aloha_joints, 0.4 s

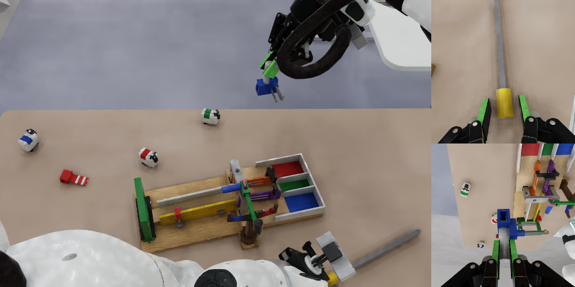R joints 12 20 9 -75 27 99 98, 603 -67 291, -10 49 -87, -98 -21 0, 17. L joints -56 16 -11 -141 -12 202 15, 278 -171 24, 30 -63 -71, -90 -43 1, 44. Camera -13 47 836, 62 -1 -79, -2 -100 0
[-0.983, 0.279, -0.187, -2.461, -0.213, 3.528, 0.262, 0.51, 0.214, 0.344, 0.152, -1.306, 0.468, 1.731, 1.705, 0.19]

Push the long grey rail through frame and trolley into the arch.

[-1.001, 0.304, -0.175, -2.444, -0.227, 3.541, 0.276, 0.05, 0.214, 0.344, 0.152, -1.306, 0.468, 1.731, 1.705, 0.00]
